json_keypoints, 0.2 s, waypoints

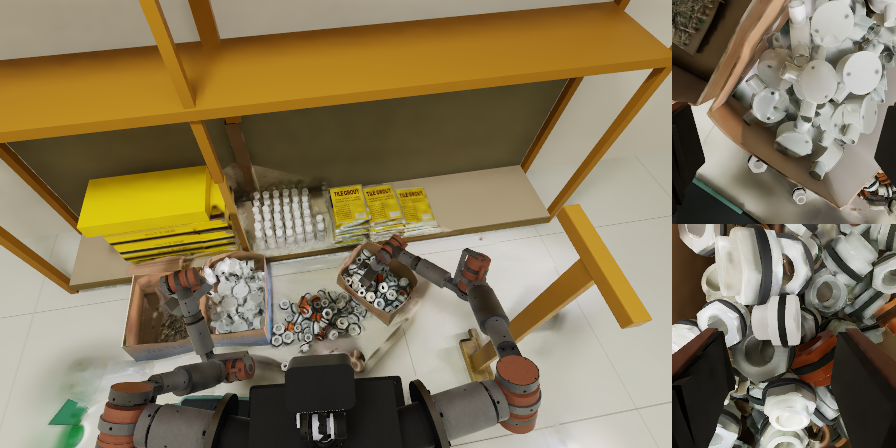R 597 -204 185, 26 8 -96, 75 -64 14, 41. L 457 442 346, 25 -1 -97, 64 -75 17, 72. Camera -124 -23 1629, 56 -3 -83, -7 -100 -1
{"right": {"points": [566.3, -213.9, 300.9, 574.1, -184.2, 181.0, 620.0, -223.4, 189.8]}, "left": {"points": [427.1, 442.9, 462.0, 486.2, 407.0, 353.7, 427.6, 476.1, 337.8]}}

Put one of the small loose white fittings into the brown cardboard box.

{"right": {"points": [562.3, -214.1, 312.9, 565.9, -180.7, 192.1, 620.2, -228.0, 202.6]}, "left": {"points": [428.5, 441.4, 462.5, 487.6, 405.3, 354.2, 428.9, 474.4, 338.3]}}
